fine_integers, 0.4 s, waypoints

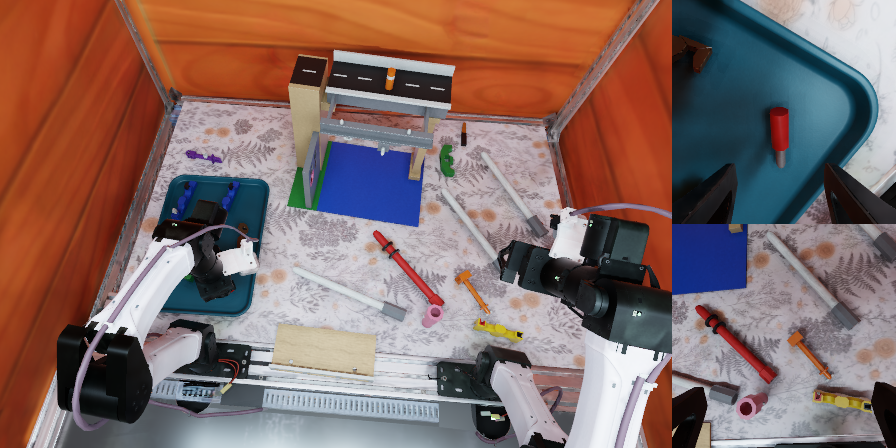R 163 -299 292, 57 10 -81, -9 -98 -18, 91. L 151 286 68, 2 -3 -100, -87 -50 0, 49. Camera -135 19 940, 47 2 -88, 8 -100 2
16273,-29948,29158,-28508,2102,-8872,9074,15148,28586,6761,27005,-15659,480,4898

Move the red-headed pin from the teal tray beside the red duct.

16325,-29900,29122,-28464,2135,-9009,9080,15564,28122,6835,27000,-15577,598,4927
